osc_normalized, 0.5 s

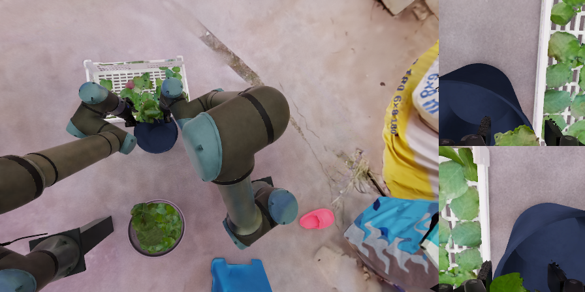R 508 -70 254, 2 19 -98, -100 7 0, 55. L 518 70 257, 0 -20 -98, 100 -7 1, 55. Camera 197 -120 1195, 9 -20 -98, -23 -96 17

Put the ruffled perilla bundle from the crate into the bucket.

[-0.188, -0.013, -0.008, 0.000, 0.000, 0.000, -0.25, -0.187, -0.014, -0.009, 0.000, 0.000, 0.000, -0.26]
